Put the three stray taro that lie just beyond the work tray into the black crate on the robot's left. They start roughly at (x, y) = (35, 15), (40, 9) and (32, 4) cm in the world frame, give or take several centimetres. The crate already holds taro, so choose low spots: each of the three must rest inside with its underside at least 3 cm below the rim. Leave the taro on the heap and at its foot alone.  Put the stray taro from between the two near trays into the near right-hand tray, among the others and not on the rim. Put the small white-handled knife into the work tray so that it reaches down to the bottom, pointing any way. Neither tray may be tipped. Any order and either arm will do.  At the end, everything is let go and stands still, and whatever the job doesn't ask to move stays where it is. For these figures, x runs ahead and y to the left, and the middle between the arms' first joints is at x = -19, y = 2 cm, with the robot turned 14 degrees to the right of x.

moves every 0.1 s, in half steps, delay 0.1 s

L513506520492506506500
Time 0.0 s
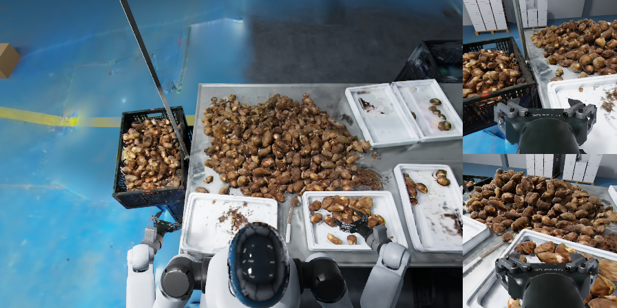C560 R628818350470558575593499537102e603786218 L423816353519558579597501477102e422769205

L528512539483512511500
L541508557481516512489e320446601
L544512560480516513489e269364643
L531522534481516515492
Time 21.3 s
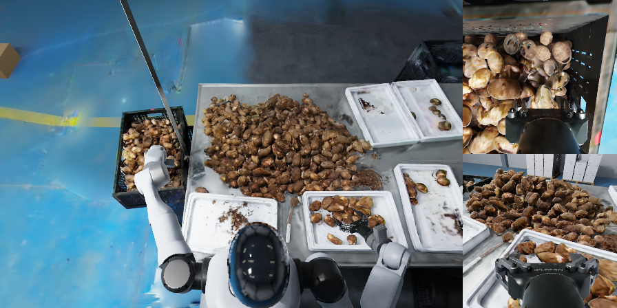C560 R628818350470558575593499537102e603786218 L386861415479598500507501400055e423723353

L516378501486516495500
L534384494486516495500
L578422483484518495500
L606454477484518495500e527458499
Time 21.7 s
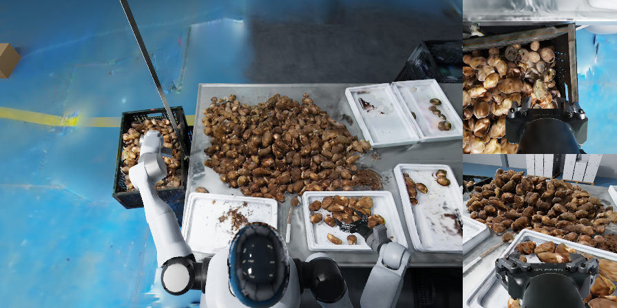C560 R628818350470558575593499537102e603786218 L394836414482598491495490401055e425708352

L625484469481518495500e531476504
L629492471482516493500
L630496473482518493500
L626494474482518493500
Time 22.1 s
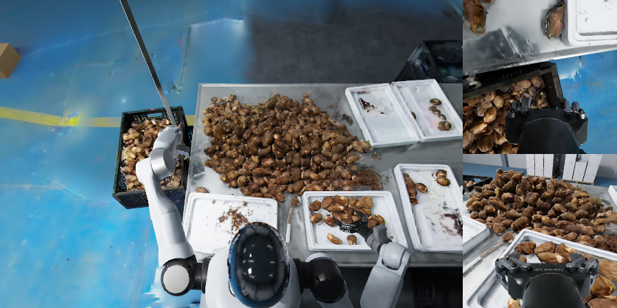C560 R628818350470558575593499537102e603786218 L420834408484597480482477404055e433703353

L622494474485516494500
L620498473485516494500e536512510
L602498475485514497495e526518510
L589498482488512494495
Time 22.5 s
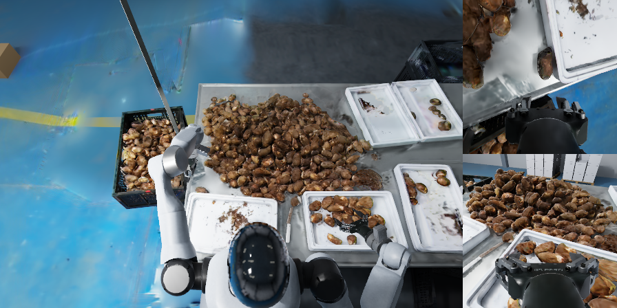C560 R628818350470558575593499537102e603786218 L442833403485595472471469410055e441703355

L562498492492508496500
L544498494494506499500
L520500497
L506500501e493504500
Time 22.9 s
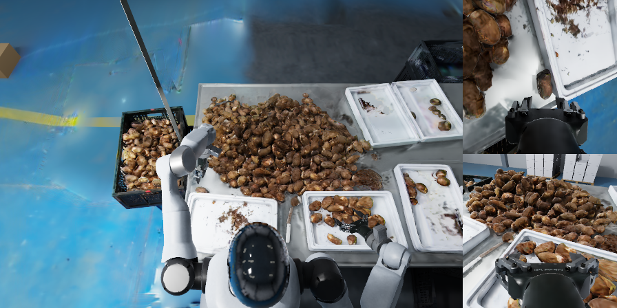C560 R628818350470558575593499537102e603786218 L454832401484593467465464413051e446706357

Le489504499
hold
hold
hold
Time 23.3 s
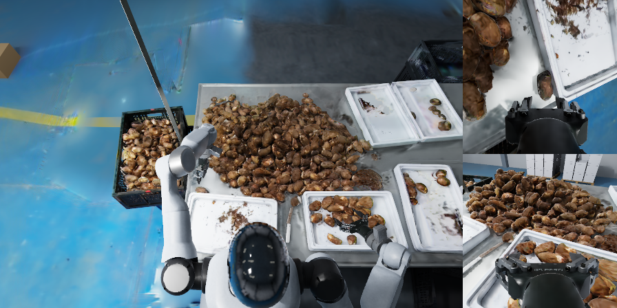C560 R628818350470558575593499537102e603786218 L454832401485593467465464413051e445707357

L495514491500490500500
L491528482500480500500
L489546473499480498500
L490558470499486498500
L491556472500494500500
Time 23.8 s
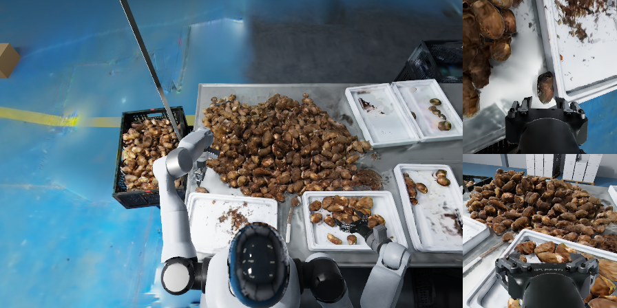C560 R628818350470558575593499537102e603786218 L452840397490594466476465409051e442710357

L493546475e480528500
L495532481e480524500
L502526486
L501512494
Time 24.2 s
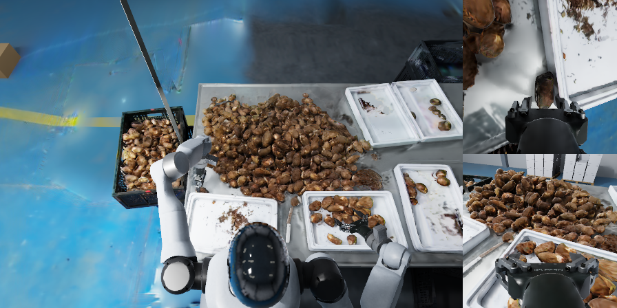C560 R628818350470558575593499537102e603786218 L451848394490594466477465409051e439714357

L500504497
L500500500500500500460
L500500500500500500460
L500500500500500500461
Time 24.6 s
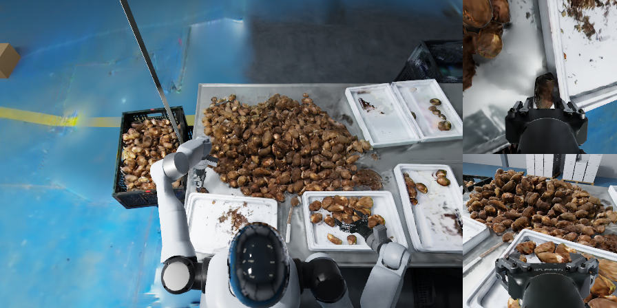C560 R628818350470558575593499537102e603786218 L451848393490593466477464409041e439715358

L502500499500500500461
L500500500500500500461
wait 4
L502484509503498500490
L501466517506494501490
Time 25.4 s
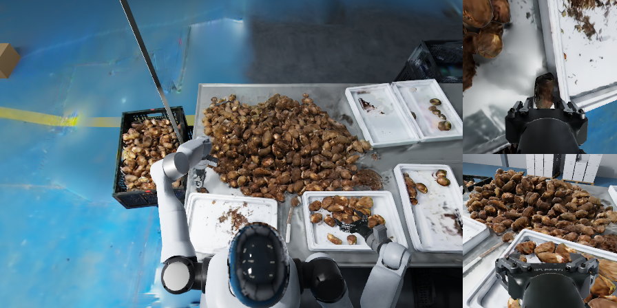C560 R628818350470558575593499537102e603786218 L451848393489593466478464409041e439713357

L493432540513488500490
L486408554518486501490
L450422559522484503490
L418446554521482504490
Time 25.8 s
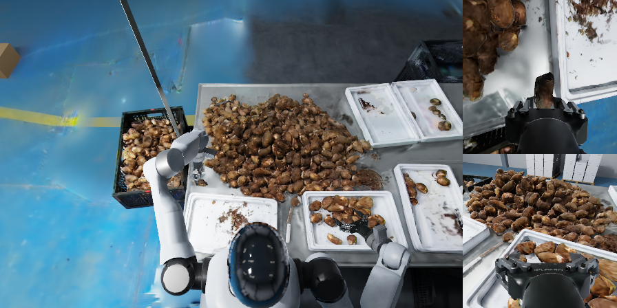C560 R628818350470558575593499537102e603786218 L448834402491597475485474405041e434705354

L387480540518480504490e427488471
L382498538520482503490e424498470
L384506534521482501490
L383504535522482503490
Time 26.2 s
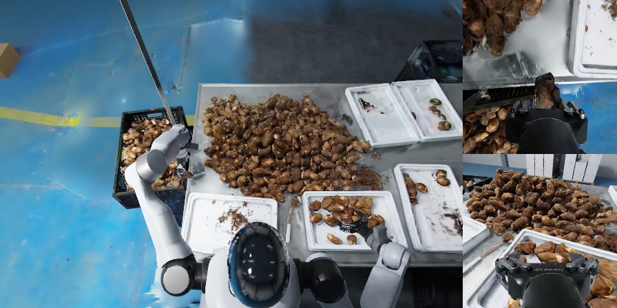C560 R628818350470558575593499537102e603786218 L423831412492599490500490400041e420702348

L384516534520482503490
L388530531520482503490
L417566524512490503490
L444598513
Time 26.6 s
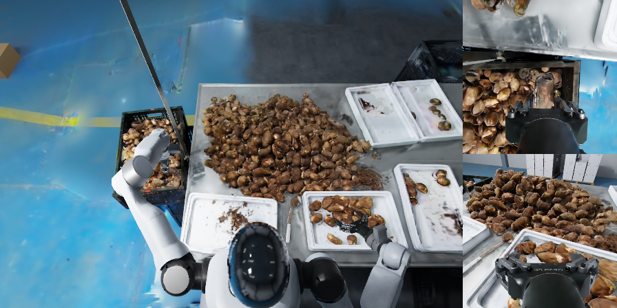C560 R628818350470558575593499537102e603786218 L404836418491600502510503401041e412706345

L476614506
L489608509e513594520
L498590507e514580515
L496576505
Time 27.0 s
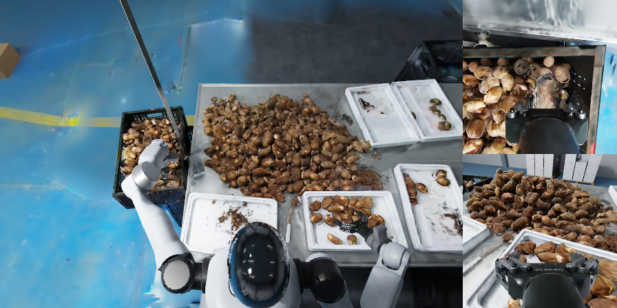C560 R628818350470558575593499537102e603786218 L399858418490600502510503401041e413723348

L496552508
L496534508
L498514507
L495502506
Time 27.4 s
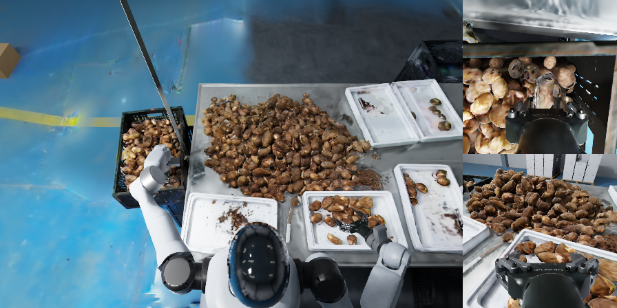C560 R628818350470558575593499537102e603786218 L399869419491600502510503401041e416732350

L495498504
L497500502
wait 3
L498504501
L498510501
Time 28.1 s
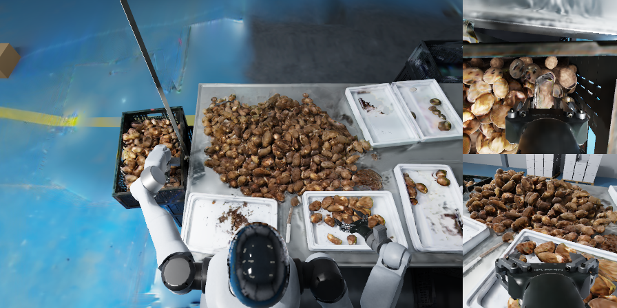C560 R628818350470558575593499537102e603786218 L399869419491600502511503401041e416734350

L497514500
L499514498
L499514498
L500500500
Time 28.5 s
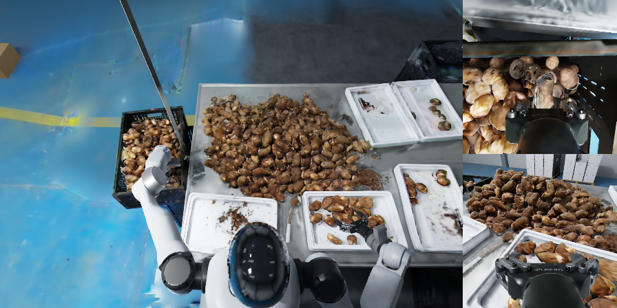C560 R628818350470558575593499537102e603786218 L399871420491600502511503401041e417735350

L500500500
hold
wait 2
R483506508497484490500 L502500499500500500517
R465512517494468479500 L502500499500500500517
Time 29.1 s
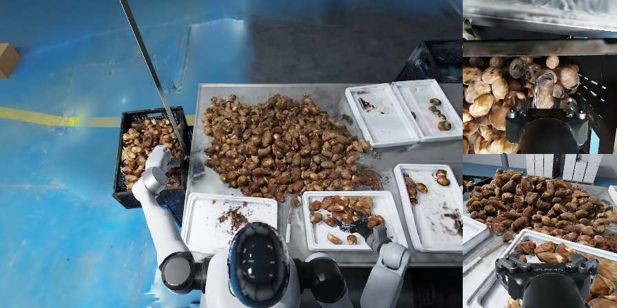C560 R627818351469559575592498539102e605785218 L399871420490600502511504401041e417736350

R454514523493458475492 L502500499500500500515
R453514521490456475492 L500500500500500500505
R453514521490456475490e590448542
R453514524492456473494e588444548
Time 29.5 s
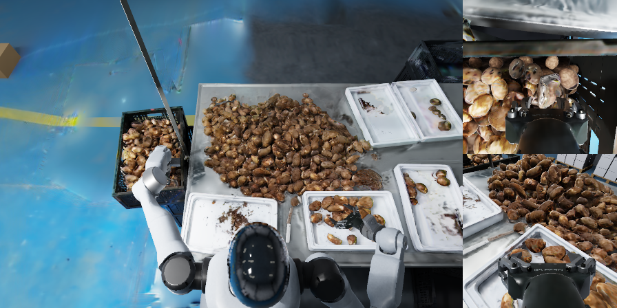C560 R617820356460570559573485567094e621777226 L399871419490600502511503401056e417734350

R456518521492456473493 L500480500
R454516523492456473495 L500460500e500458503
R454514523492456473493 L501430502e493432498
R453514521492456473494 L500414497
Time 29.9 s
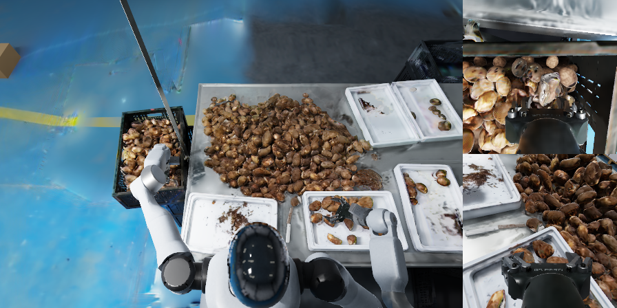C560 R609823360459580545549478584088e636767237 L399865420490599503511504401056e416729350

R456514521492456473492 L503404498
R457514523492456473494e570392610 L502402493
R459514522492456470493e562364624 L504404495
R468514514493464475495 L505406496
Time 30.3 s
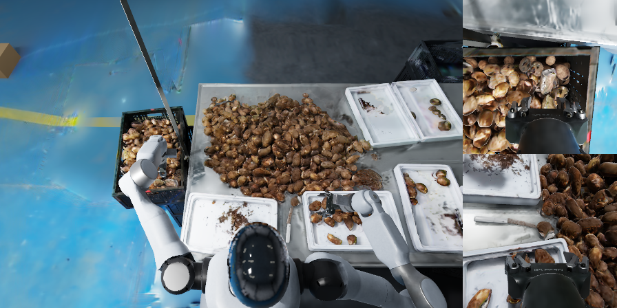C560 R599826365463589528516477596079e649753256 L399845420490599503511504401056e413714347

R482510509494474482500 L503448498
R472508519495470481495e479590564 L503460498
R455508530496460478495 L501452492
R440506534494456479492 L501446502
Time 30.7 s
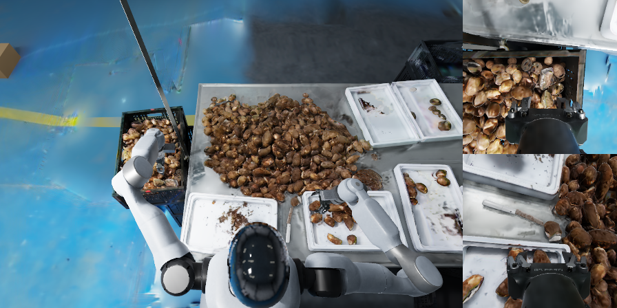C560 R595829367475596515489482598074e650753273 L399833419490600502511503401056e411705344

R444506533494458476494e467546611 L501462502
R448508530494458476493e482482617 L499486496
R454510528493456475495 L498496497e491502495
R463510524493460475494
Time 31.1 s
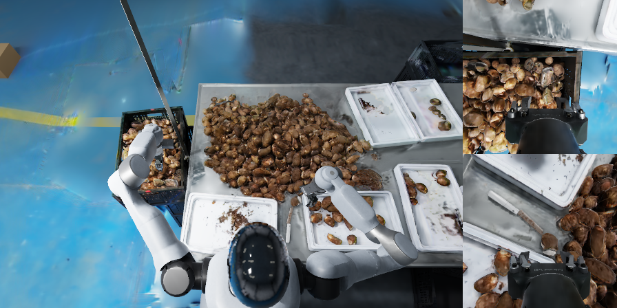C560 R583832373490599503453493588065e643759297 L399826420490599503511504401056e411701342

R467508523494466476495e475442602 L504502499
R485504514497482487500 L503504498
R496500508499494496500 L503504498
hold
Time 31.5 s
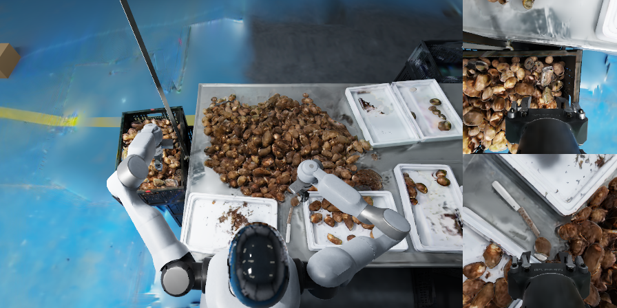C560 R578833376500600500440500580060e641752311 L399826420490599503511504401056e410701342

hold
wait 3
R499516496500490500500
R500530493500482500500
R501550492500486500500
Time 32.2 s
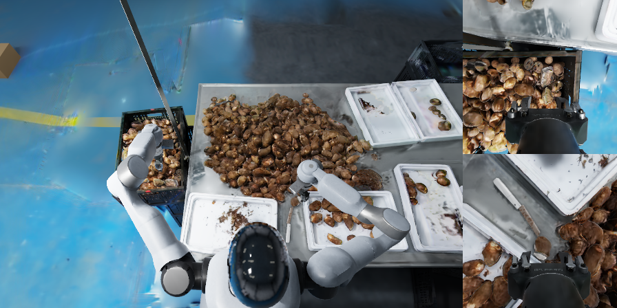C560 R578835376500600500436500577060e640752312 L399826420490599503511504401056e410701342

R501560494500492500500e499490506
R501556494e499486511
R504542499
R501530502
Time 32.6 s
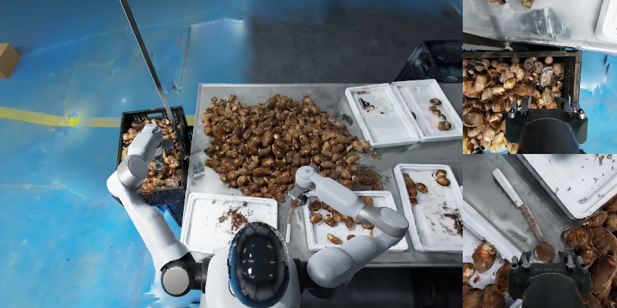C560 R578845375500600500432500573060e640752312 L399826420490599503511504401056e410701342

R500524500
R500514500500500500460
R500506500500500500460e501490504
R500502500500500500460e501488504
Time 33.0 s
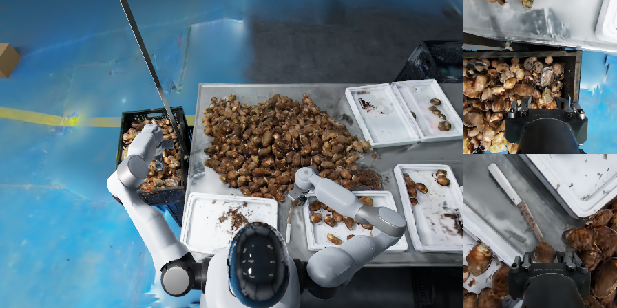C560 R578849375500600500432500573048e640753313 L399826420490599503511504401056e410701342

R500502500500500500460
R500502500500500500460
R500502500500500500460
hold
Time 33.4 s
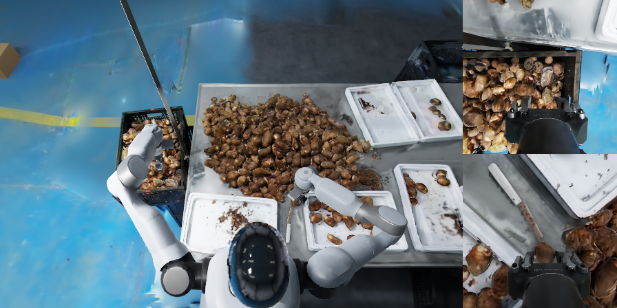C560 R578849375501600500432500573046e640751313 L399826420490599503511504401056e410701342

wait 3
R499484496
R498464491
R499426483
R500396480
R533412464503488500490e538440451
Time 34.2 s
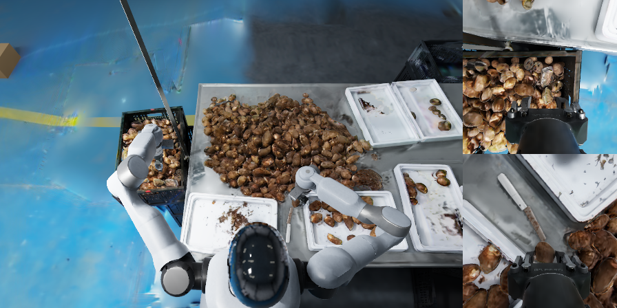C560 R578840372501600498432502573046e642748310 L399826420490599503511504401056e410701342

R567440446503476500490e548438418
R596472431502468499490
R596488428500460500490
R599496426499460498490
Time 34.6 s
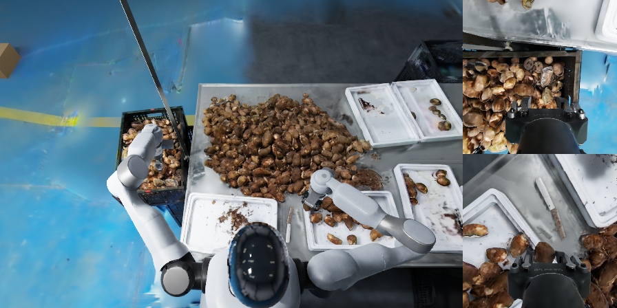C560 R591830361500600500419500558046e650737294 L399826420490599503511504401056e410701342

R599498426500460500490
R599498426500460500490
R601498425499462498490
R591506428504470492490
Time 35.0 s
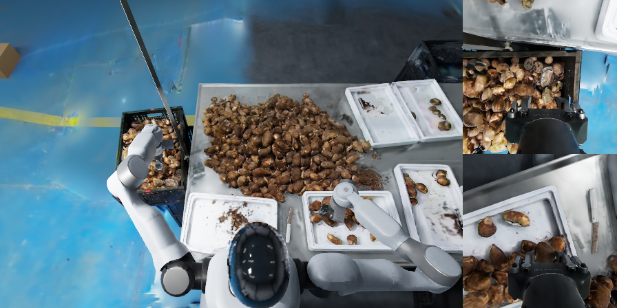C560 R611830347500600500405500530046e654729271 L399826420490599503511504401056e410701342

R553504457499482498490
R546502452494472505490e476324531
R552526463494474505490e478346553
R565548457492478499490e479376561
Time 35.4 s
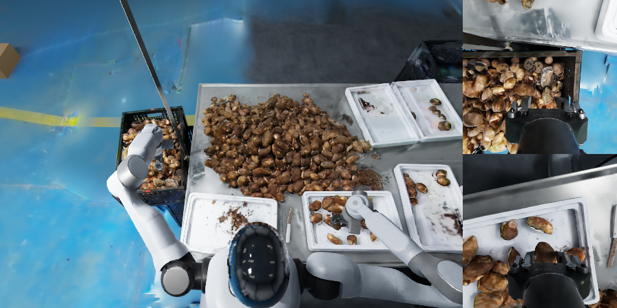C560 R623832337500600504402500519046e652715262 L399826420490599503511504401056e410701342

R541562468492482499490e490436566
R522566476492490499490e502492549
R506546488
R500528500
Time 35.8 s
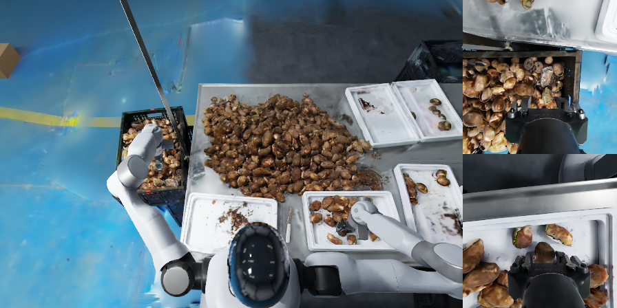C560 R629843332500600499401500511046e651706269 L399826420490599503511504401056e410701342

R500512503
R502502503e498494507
R502498503e498490507
R502498503
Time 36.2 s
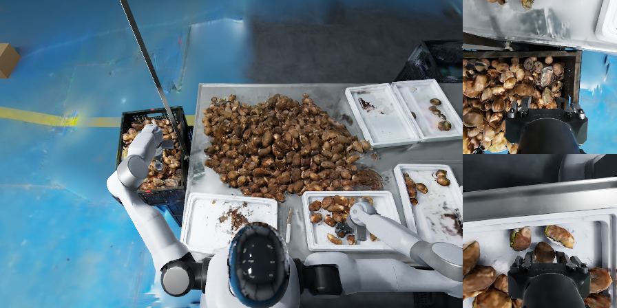C560 R628845332500600499401500511046e652708270 L399826420490599503511504401056e410701342

R502498503
R502498503
R501498504
hold
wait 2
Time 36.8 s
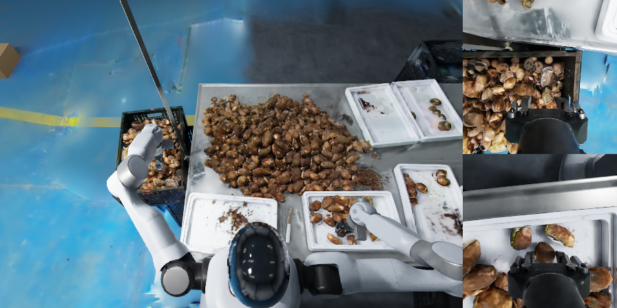C560 R629844333501600500401501511046e652707271 L399826420490599503511504401056e410701342

hold
R500500500500500500515
R500500500500500500515
R499500498500500500513
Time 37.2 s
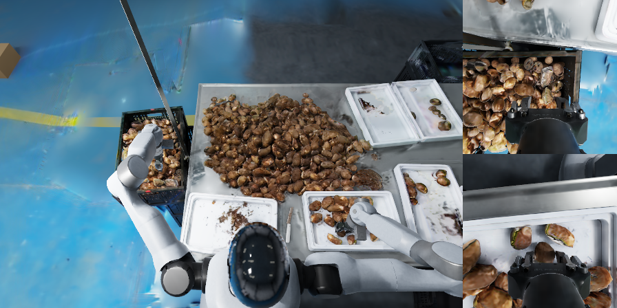C560 R629844333501600500401501511055e652707271 L399826420490599503511504401056e410701342

R499500498500500500505
hold
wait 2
R500482500
R500464500
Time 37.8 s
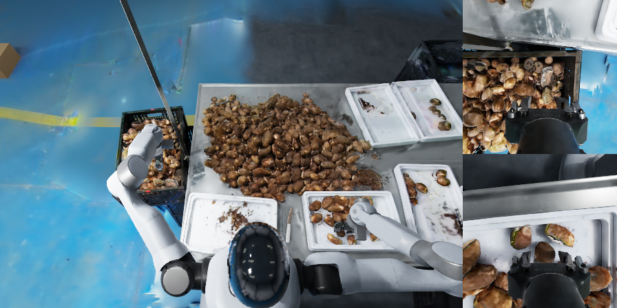C560 R629843333501600499401501512059e651704272 L399826420490599503511504401056e410701342

R471444505500502500500e477428520
R441434508e472422529
R409454512500498500492
R390480514500498500492
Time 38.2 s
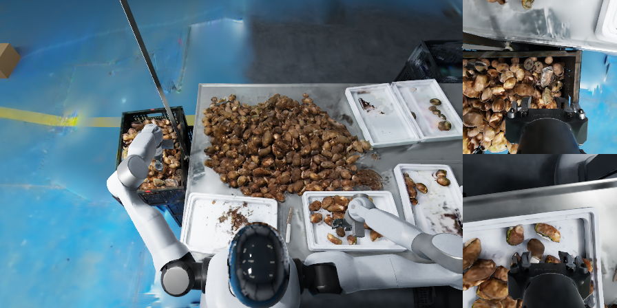C560 R621833335501600500401501514058e648696275 L399826420490599503511504401056e410701342

R373496515500500503486e513546550
R371500516502500503490e503534576
R375504515501498502486
R375508511498498501490
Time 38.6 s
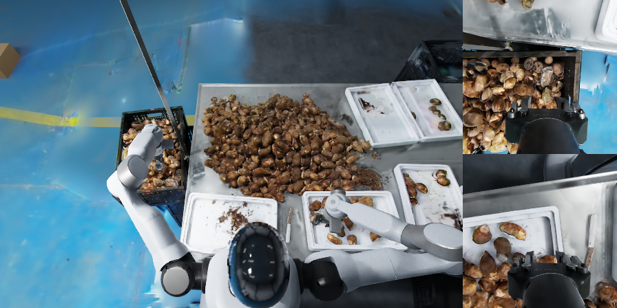C560 R598831338501600501401501516044e648701287 L399826420490599503511504401056e410701342

R385514511498498501493
R393518509
R411520508
R425518507
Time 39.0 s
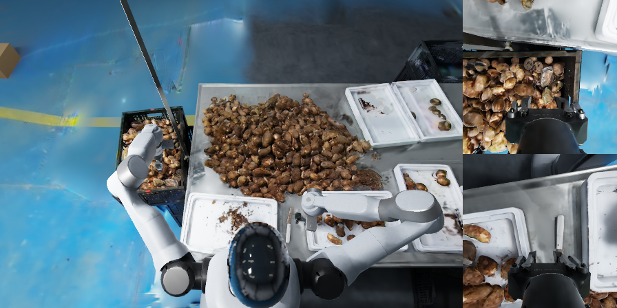C560 R576834341501600501401501517036e638699312 L399826420490599503511504401056e410701342

R449514506
R465512507498500501500
R484506505e494514515
R494502505e502510503
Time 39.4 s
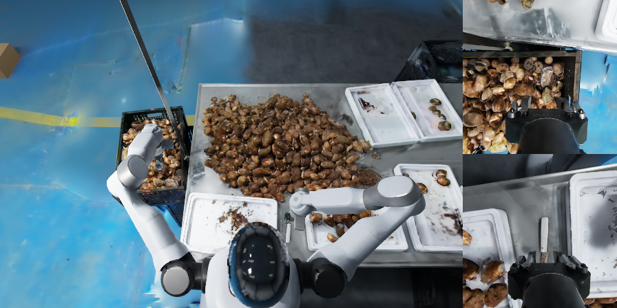C560 R566836342500600500401500516036e631700324 L399826420490599503511504401056e410701342

hold
hold
hold
R502512496500506500500
R504526489500514500500
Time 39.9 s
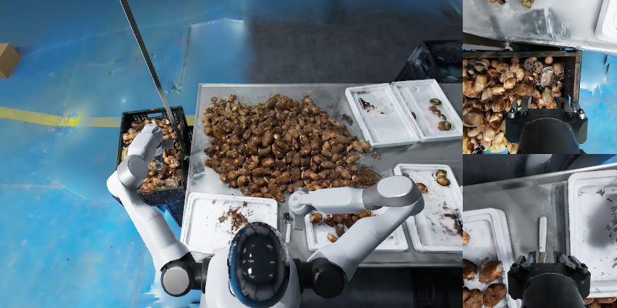C560 R566837342500600500401500517036e631702325 L399826420490599503511504401056e410701342

R504542489500510500500
R501550492500506500500
R501548494
R501540494
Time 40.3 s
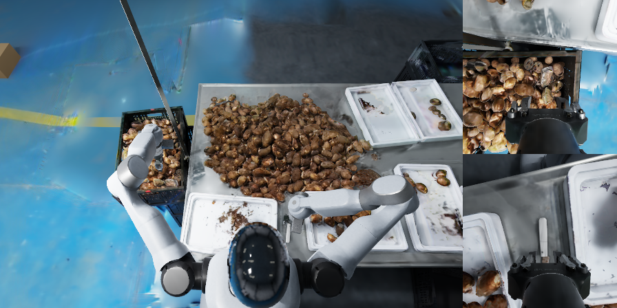C560 R566845341500600500403500523036e630707328 L399826420490599503511504401056e410701342

R502530499
R502522499
R500512500500500500465
R500504500500500500465
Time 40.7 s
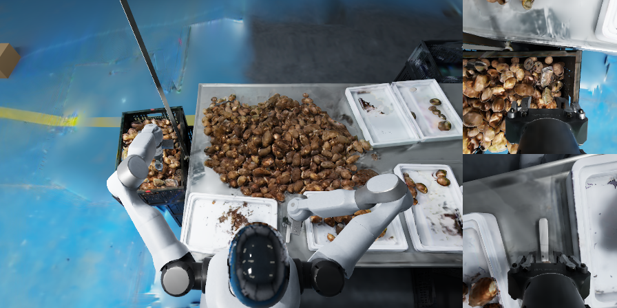C560 R566850341500600500403500524030e629710330 L399826420490599503511504401056e410701342

R500502500500500500476
R500500500500500500484
R498500501500500500484
R498500501500500500484
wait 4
R496482498
R493464498
